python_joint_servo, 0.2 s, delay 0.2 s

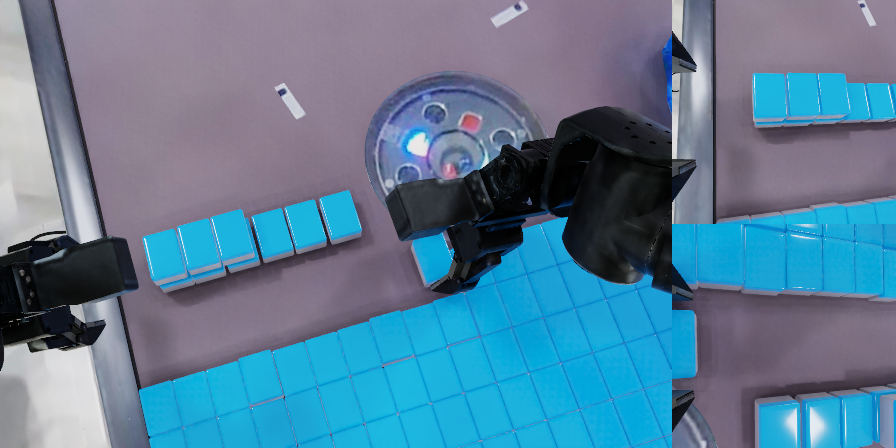R joints -29 -34 61 -86 8 29 54, 397 -109 34, -1 41 -91, 100 4 1, 65. L joints -31 60 -61 -104 -3 29 -45, 428 259 110, 23 -29 -93, -97 -1 -24, 65. Camera 158 64 925, 32 -8 -94, -25 -97 0
right.servo_j([-0.506, -0.594, 1.071, -1.502, 0.140, 0.501, 0.935])
right.gripper.move(0.065)
left.servo_j([-0.535, 1.048, -1.057, -1.818, -0.060, 0.503, -0.788])
left.gripper.move(0.065)

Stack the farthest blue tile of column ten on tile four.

right.servo_j([-0.507, -0.576, 1.082, -1.457, 0.147, 0.473, 0.924])
right.gripper.move(0.063)
left.gripper.move(0.066)
